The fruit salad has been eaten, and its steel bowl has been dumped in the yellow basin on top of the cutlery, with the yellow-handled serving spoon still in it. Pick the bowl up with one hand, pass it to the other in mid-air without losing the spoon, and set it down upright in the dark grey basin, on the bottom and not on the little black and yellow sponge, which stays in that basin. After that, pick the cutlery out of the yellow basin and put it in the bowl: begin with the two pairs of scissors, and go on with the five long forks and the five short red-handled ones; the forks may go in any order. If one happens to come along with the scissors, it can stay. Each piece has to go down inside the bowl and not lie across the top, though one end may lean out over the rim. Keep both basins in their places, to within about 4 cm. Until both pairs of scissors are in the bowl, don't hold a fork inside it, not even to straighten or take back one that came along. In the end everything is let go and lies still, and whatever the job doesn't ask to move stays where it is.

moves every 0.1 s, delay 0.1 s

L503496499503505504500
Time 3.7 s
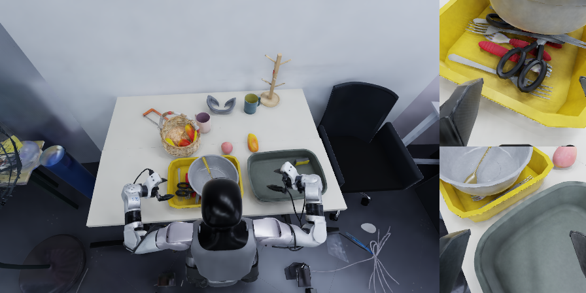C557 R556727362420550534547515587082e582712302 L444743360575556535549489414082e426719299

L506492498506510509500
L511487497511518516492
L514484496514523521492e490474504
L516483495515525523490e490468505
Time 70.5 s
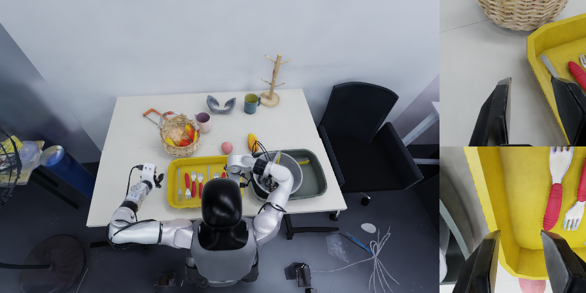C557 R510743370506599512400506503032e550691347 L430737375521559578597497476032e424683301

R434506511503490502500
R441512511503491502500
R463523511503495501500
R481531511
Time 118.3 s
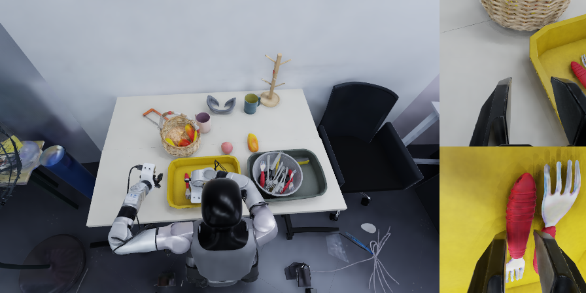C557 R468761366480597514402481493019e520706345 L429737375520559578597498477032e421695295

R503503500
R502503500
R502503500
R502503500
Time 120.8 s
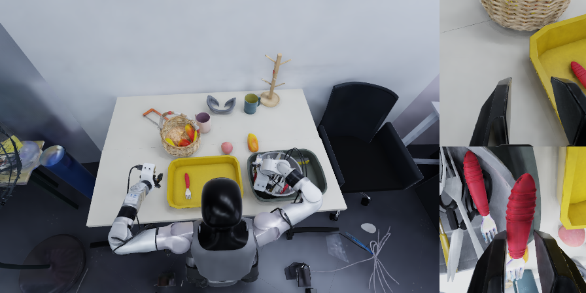C557 R544737373491594534403483520019e577689325 L429737375520559578597498477032e421695295

R525524508504500500490
R511529505
R506527504
R503514504
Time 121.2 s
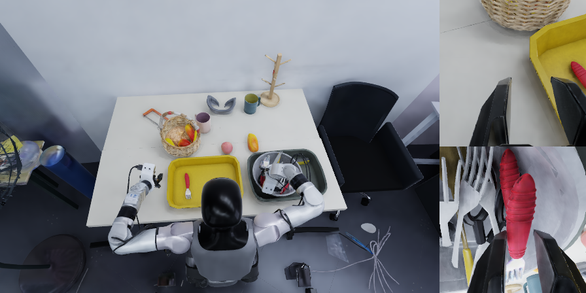C557 R552747375490593535404482520019e579692323 L429737375520559578597498477032e421695295

R502504504
R501498503
R500498502
R500498502
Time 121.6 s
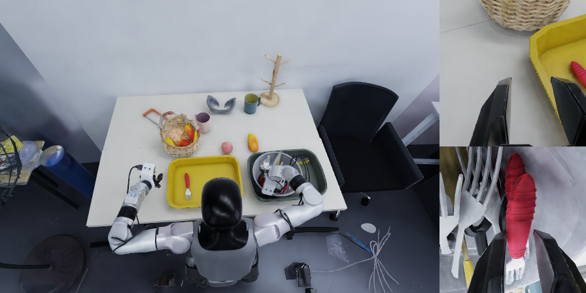C557 R553749375491593536404483520019e579693323 L429737375520559578597498477032e421695295

R500498501
R500498501
R500498501
hold
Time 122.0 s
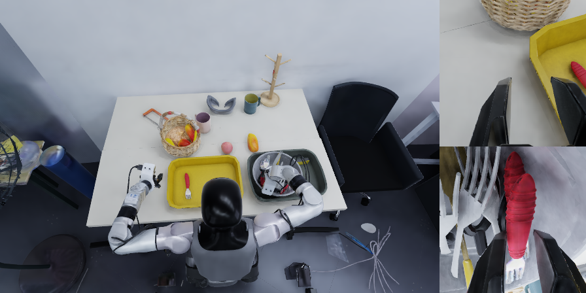C557 R553749375490593536404482520019e579693323 L429737375520559578597498477032e421695295

hold
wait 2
R500500500500500500515
R500500500500500500515
R500499500500500500513
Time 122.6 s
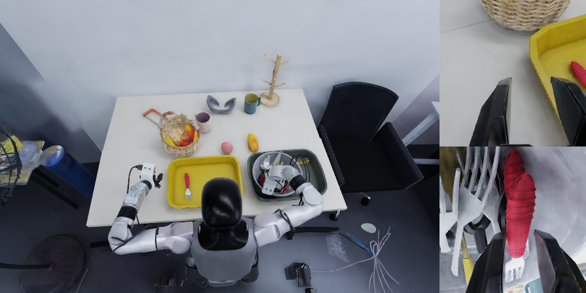C557 R553749376490592537404482520026e579693323 L429737375520559578597498477032e421695295

hold
R501486500 L504497499499498500500
R502473499 L507495498498496499500
R514463494499502498500 L517502497497493498500
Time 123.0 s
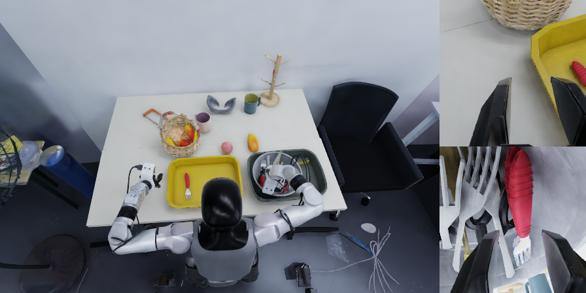C557 R553746376491592538404483520033e579692322 L429737374518560578598498478032e421695295

R527462489498504495500 L523510496497491498500
R545473483496507489500 L535523493494488497500
R554484479494508485500 L544532490492485497500
R561491477494509482500 L547540485490481496500
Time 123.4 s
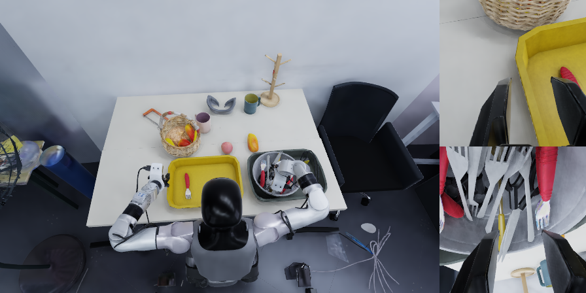C557 R565735373502593537404492526033e580686318 L439738375510560579599497489032e422697298

R565492477494509481500 L547554477485480496500
R567492477494510480500 L541553474483485498500
R566493477493510481500 L534538481488489501500
R556494480495509484500 L517521488493494503500
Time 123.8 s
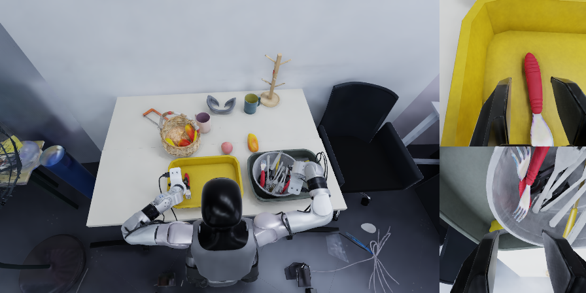C557 R586731367526592530408515536033e581683313 L456751372499568573599488512032e424713306

R547496482495508487500 L508510493497499503500
R528498488497505492500 L500502497
R515501492497502496500 L502500498e502504498
R505503496 L503500498e502505498
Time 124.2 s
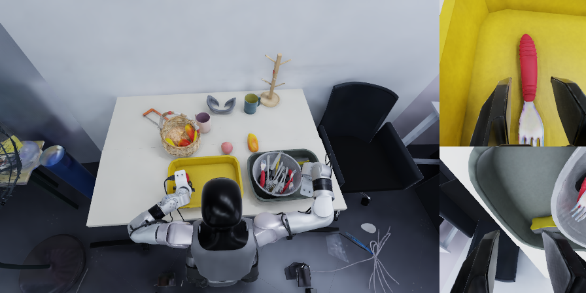C557 R599729363540588526413527542033e581682312 L458755369494572569598491517032e427719308

R504503496 L503498500
R503503497 L502497501
R503503497 L502499500
R502503497
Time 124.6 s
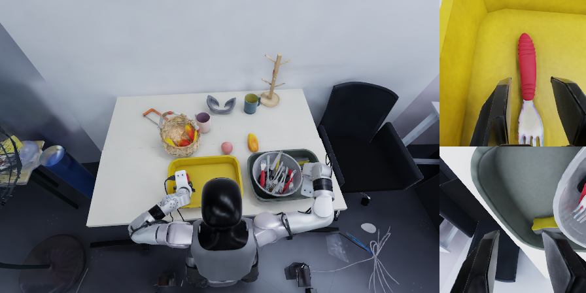C557 R600729363541588525414528542033e581682312 L459754369495571570598492516032e427719308

R501502498
hold
hold
hold
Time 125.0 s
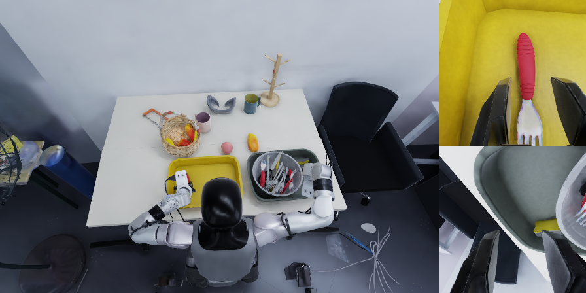C557 R600730362541588524414529542033e581682312 L459754369495571570598492516032e428720308

hold
L500510506497500499500
L500521513493501499500
L499526513492501500500
L499527508491501500500
L499519503493501500500
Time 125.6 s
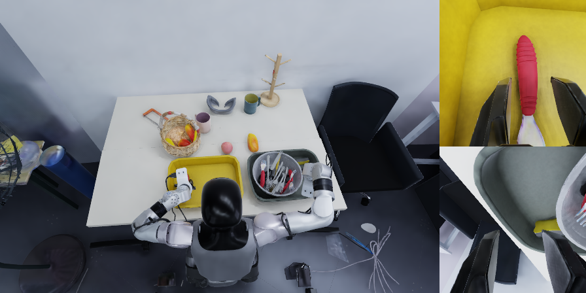C557 R600730362541588524414529542033e581682312 L459760373496575566598492515032e430721311

L499511502496500500500
L500506500e504506499
L502503500e504507498
L500501501500500500468
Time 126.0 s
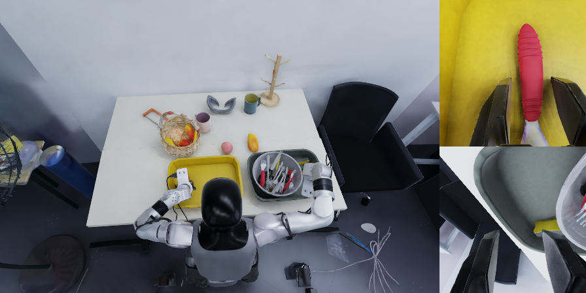C557 R600730362541588524414529542033e581682312 L459764374497578562598492515032e431723313

L498500501500500501468
L499500501500500500481
L499500501500500500481
L499500501500500500481
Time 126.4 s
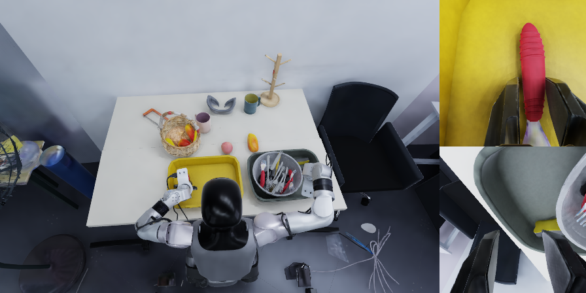C557 R600730362541588524414529542033e581682312 L459764374497578562598492515020e431724312

hold
hold
L508492500501502499490
L517485500502504498490
L537480500503508496490
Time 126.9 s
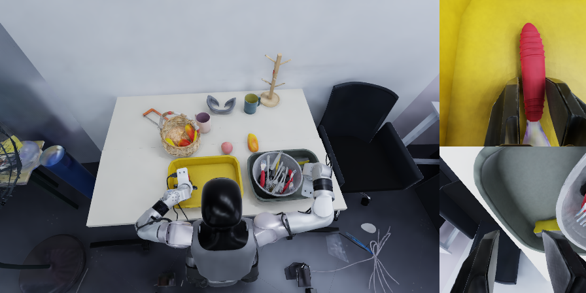C557 R600730362541588524414529542033e581682312 L460762374498577563599492514020e433725314

L551481499504510495490
L564482497504512495490
L569482495504513495490
L572481496504514495490e542516525
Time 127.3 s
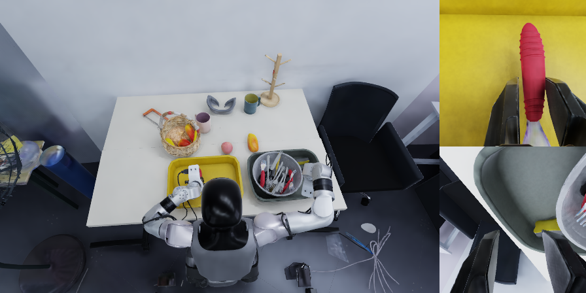C557 R600730362541588524414529542033e581682312 L477755376509574567599485503020e438727319

L571482496504514496490e545513523
L570482497505513497490
L569481498506512497490
L570482497505513497490
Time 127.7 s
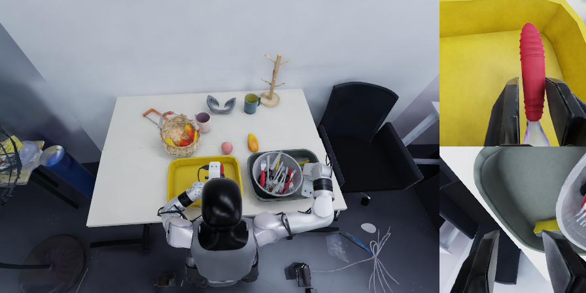C557 R600730362541588524414529542033e581682312 L503748377525568569597479486020e454731329

L570482498505513496490
L571483498505513496490
L571483498505513496490
L570482498505513496490
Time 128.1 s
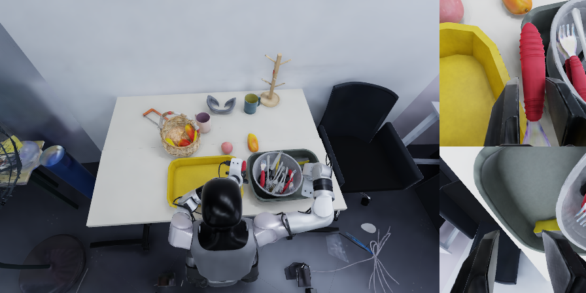C557 R600730362541588524414529542033e581682312 L528740378539562568592475469020e470727336

L568483498506512495490
L562489499505511496490
L557495499505510496490
L540514500503506498490
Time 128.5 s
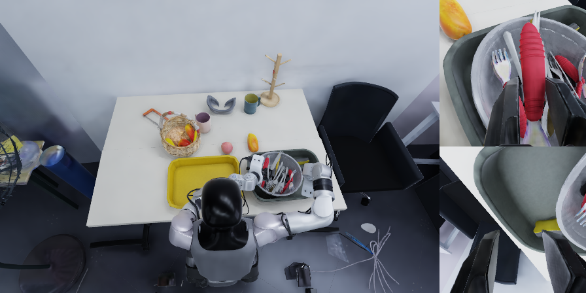C557 R600730362541588524414529542033e581682312 L552735379553555565585472455020e485719337

L526531500502502499490
L512535501
L507530499503501500490
L503516499503502500490
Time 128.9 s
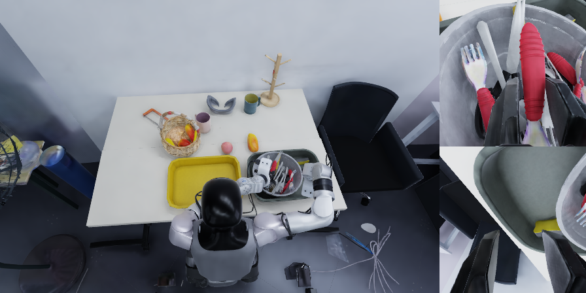C557 R600730362541588524414529542033e581682312 L559746381554555564584471454020e493717334

L505505496503502500490
L506497495503503500490
L505497496502502500490
L505497495502502500490
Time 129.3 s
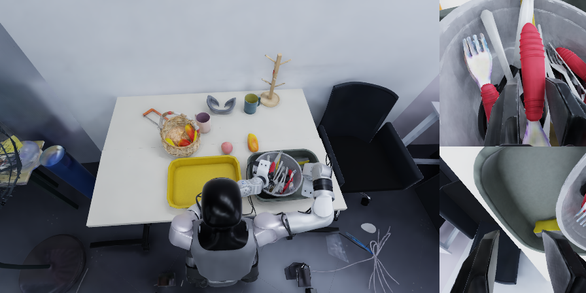C557 R600730362541588524414529542033e581682312 L559748381554554564584472453020e493718333

L505497495502502499490
L505497496
L504497497
L502499499
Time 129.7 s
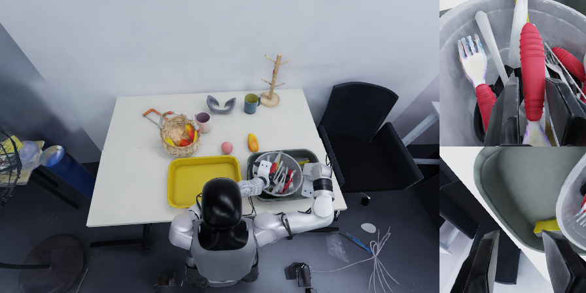C557 R600730362541588524414529542033e581682312 L560748380555553564583472452020e493718333

hold
hold
hold
hold
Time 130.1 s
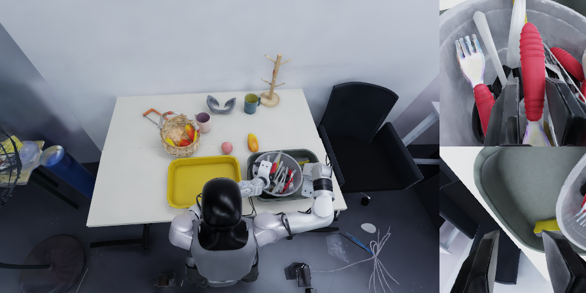C557 R600730362541588524414529542033e581682312 L560748380555553564583472452020e493718333

L500499500500500500515
L500499500500500500515
L500499500500500500512
hold
L497486499
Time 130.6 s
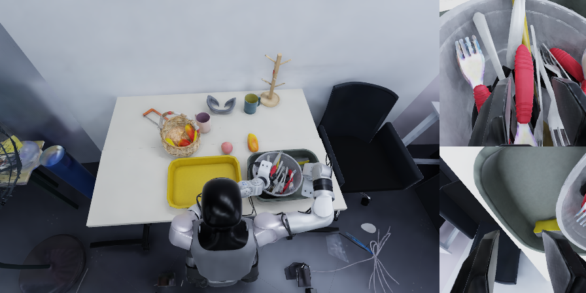C557 R600730362541588524414529542033e581682312 L560747380555553564583472451033e493718333

L494473499
L478471494
L463477490
L447484485
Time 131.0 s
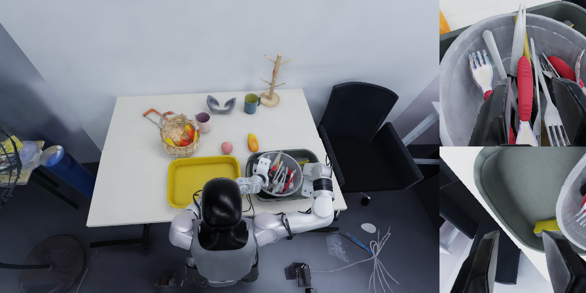C557 R600730362541588524414529542033e581682312 L555740380554552566584474452033e487719336

L441486480
L438486479499503498500
L439486481
L451487484e459511488
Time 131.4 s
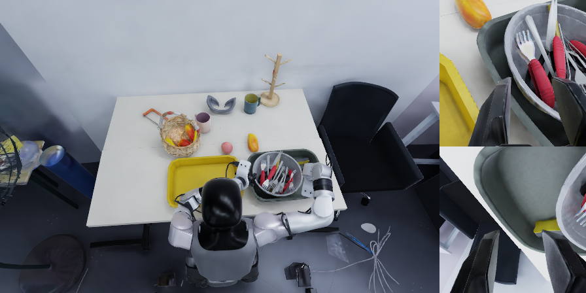C557 R600730362541588524414529542033e581682312 L533737374554553565584474452033e468726336

L462490488e470509488
L479492494
L489496499
L497499500
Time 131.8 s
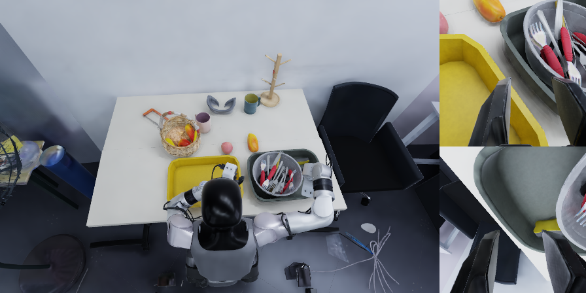C557 R600730362541588524414529542033e581682312 L522734370556552564582473450033e458729333

L497501501
L497501501
L497502502
L498501501
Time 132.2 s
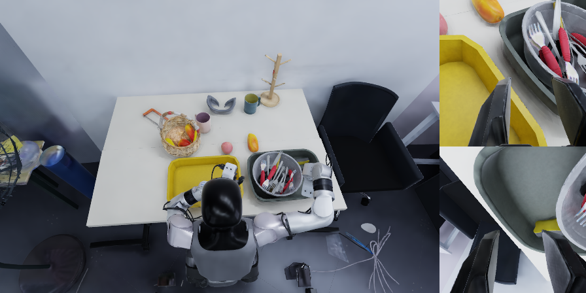C557 R600730362541588524414529542033e581682312 L521734370556552564582472450033e458729332

L499501501
hold
hold
hold
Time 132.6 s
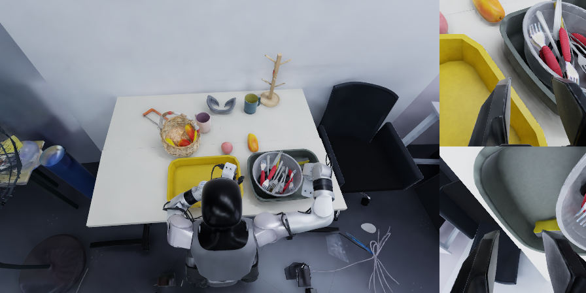C557 R600730362541588524414529542033e581682312 L521734370556552564582472451033e458729332

hold
hold
hold
hold
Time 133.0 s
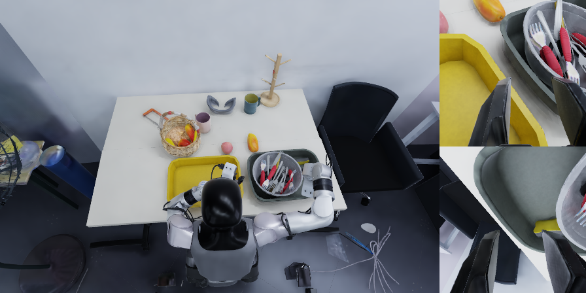C557 R600730362541588524414529542033e581682312 L521734370556552564582472451033e458729332

hold
hold
hold
hold
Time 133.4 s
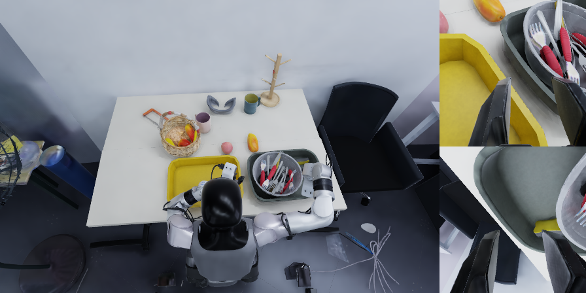C557 R600730362541588524414529542033e581682312 L521734370556552564582472451033e458729332

hold
hold
hold
hold
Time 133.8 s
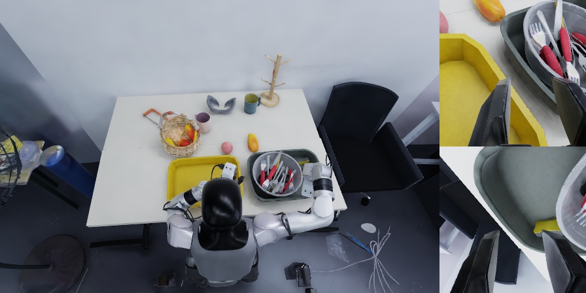C557 R600730362541588524414529542033e581682312 L521734370556552564582472451033e458729332

done
